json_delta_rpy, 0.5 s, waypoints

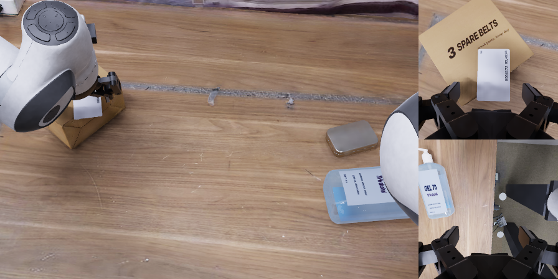R 327 -246 310, -3 0 -100, -100 -2 3, 85. L 624 289 121, 35 14 -92, 27 -96 -5, 85. Camera 21 -5 889, 57 5 -82, 9 -100 0

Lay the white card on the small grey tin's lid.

{"left": {"position": {"x": 17.1, "y": 0.3, "z": -17.9}, "rotation": {"roll": -0.2, "pitch": -0.7, "yaw": 0.0}}}
